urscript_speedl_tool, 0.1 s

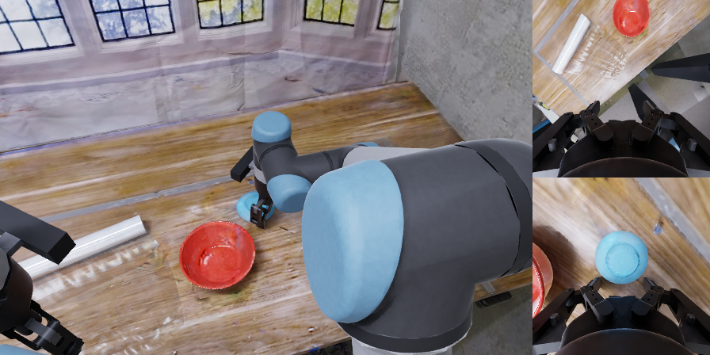R 11 785 539, 0 100 0, 52 0 86, 85. L -271 476 146, -1 100 1, 91 1 -42, 85. Camera 793, 0 77 64, 100 0 0

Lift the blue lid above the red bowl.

speedl(in_tool([0.005, 0.000, -0.004, 0.00, 0.00, 0.00]), a=5) # right
rq_move(0) # right
speedl(in_tool([0.000, 0.000, 0.000, 0.00, 0.00, 0.00]), a=5) # left
rq_move(0) # left
